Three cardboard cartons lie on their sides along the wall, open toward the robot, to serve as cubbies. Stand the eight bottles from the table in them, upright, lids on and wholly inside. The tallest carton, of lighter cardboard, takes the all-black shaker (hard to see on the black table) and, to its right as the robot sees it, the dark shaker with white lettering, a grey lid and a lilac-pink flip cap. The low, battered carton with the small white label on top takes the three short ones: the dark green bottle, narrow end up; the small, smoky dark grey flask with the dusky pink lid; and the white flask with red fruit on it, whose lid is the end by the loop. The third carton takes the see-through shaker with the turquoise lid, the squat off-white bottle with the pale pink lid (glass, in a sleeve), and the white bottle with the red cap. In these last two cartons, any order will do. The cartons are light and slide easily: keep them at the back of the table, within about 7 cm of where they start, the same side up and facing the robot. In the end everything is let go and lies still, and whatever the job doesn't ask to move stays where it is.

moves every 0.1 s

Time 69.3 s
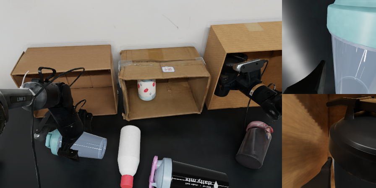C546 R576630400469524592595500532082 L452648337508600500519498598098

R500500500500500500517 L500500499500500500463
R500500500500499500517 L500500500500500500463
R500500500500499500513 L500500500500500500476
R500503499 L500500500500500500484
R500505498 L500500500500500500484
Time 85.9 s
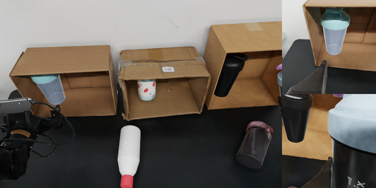C546 R614621359509540591596472503081 L426620350491538592600502509093

L516500497498513516500
L520500496497516519500
L522499495497517520500
L523499495497518521500
L523500494498518521500
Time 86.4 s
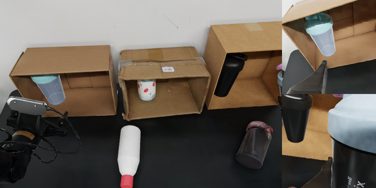C546 R614621359509540591596472503081 L433620348500541591596527488093

L523500495498518521500
L522500495498518520500
L522500495498518520500
L522501494498518520500
L522501494498518521500
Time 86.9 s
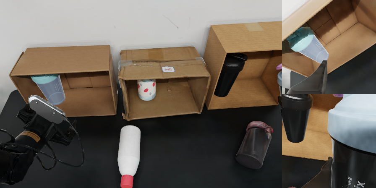C546 R614620359509540591596472503081 L440621346510545589581548467093

L522501494498518521500
L522501495499518521500
L521500496499518521500
L521499497500518520500
L521498497500518520500
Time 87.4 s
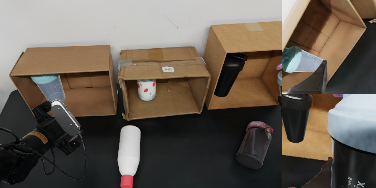C546 R614620359509540591596472503081 L448623343517553583555565447093

L521498498500518520500
L521498498500518520500
L520498498500518520500
L520498498500518520500
L520498498500518520500
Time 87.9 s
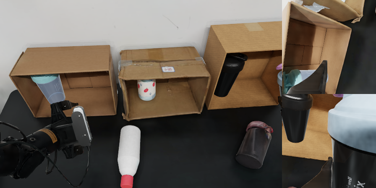C546 R614620359509540591596472503081 L455624341522560577521574436093

L520499498500518520500
R499501502501500502490 L519499497501519520500
R497502505502501504490 L519499497501519520500
R495504509504502506490 L519499497500519520500
R493508512505503509490 L520498498500518520500
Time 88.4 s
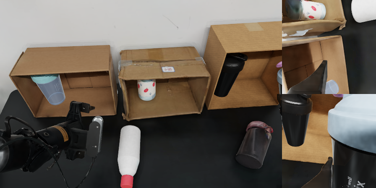C546 R613620360509538592596473501081 L462625339524568570484573434093

R492512514506505511490 L519498498500518520500
R491513516507506512490 L519499497500518520500
R491512518509506512490 L518499497500518519500
R491510519510506512490 L518499496500518519500
R492508520510505511490 L518500497500518519500
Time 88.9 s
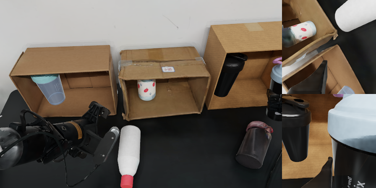C546 R609623368512528595599489491081 L470626337521576562447562442093

R493507522509504510490 L519501496500519520500
R494506526509503507490 L518501496500519520500
R496506529509502505490 L518503496499518521500
R497505533508501503490 L517505496499518521500
R498504535508501502490 L517505496499518520500
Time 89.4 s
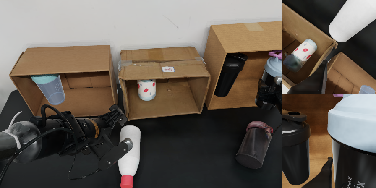C546 R608624380514516598599497487081 L477626335516581557420544459093

R497504537505500502490 L516506496499519520500
R497504537503500502490 L516505496498518520500
R497506526 L511504498498513514500
R498509522 L512504497498512514500
R498512520497500501490 L512504496499512514500
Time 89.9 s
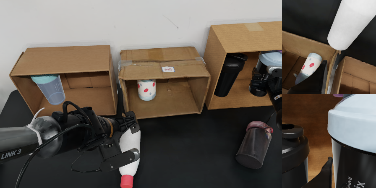C546 R607623392514509599599499486081 L481627334510584553407526476093

R498512517497500501490 L512503496499511512500
R497511514497500501490 L512504496499512514500
R497511511497500501490 L512504497499513515500
R498510509497500501490 L511504498499512513500
R498513506497500501490 L507505500498510511500
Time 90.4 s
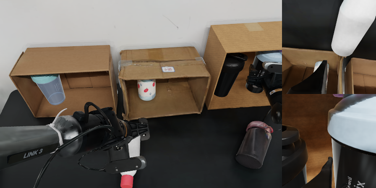C546 R607625398515510598599500485081 L487628333504586551401509492093

R498515504 L505507501498508508500
R498516502 L505508502497507507500
R498517502 L505509501497506506500
R498515502 L505509502497506506500
R498512502 L504507500498504504500
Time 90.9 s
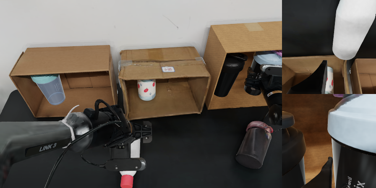C546 R607629399515512598599500485081 L488631334501587549400501501093

R498508501 L503505500498502503500
R498505501 L502503499
R498504501 L502502499
R498504501 L502501499
R498504500 L502501499
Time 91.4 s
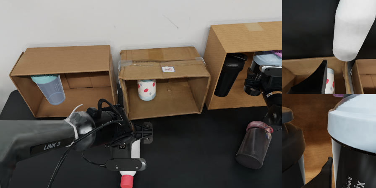C546 R607630399515512598599500485081 L488631334500588548400499502093

R498504500 L502501499
R498502500
hold
hold
hold
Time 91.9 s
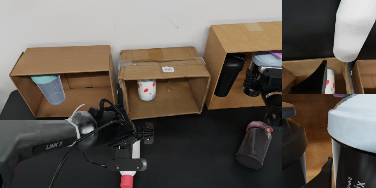C546 R606630399514513598599500485081 L488632334500588547400499502093

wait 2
L500515503
L500527506498500500500
L500526506
L501524507
L501520508499500498500
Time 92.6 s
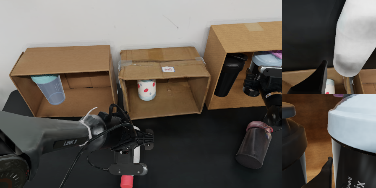C546 R606630399514513598599500485081 L488640334498590544400497502093

L501519508
L501516507499500499500
L501513506
L501510506500500499500
L501509506
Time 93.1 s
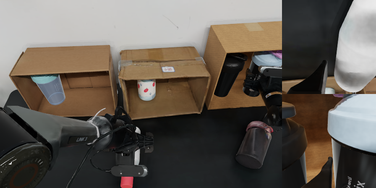C546 R606630399514513598599500485081 L488647335498591542400497502093

L500508506500500498500
L500508505
L500507505499500498500
L501505504
L501502504
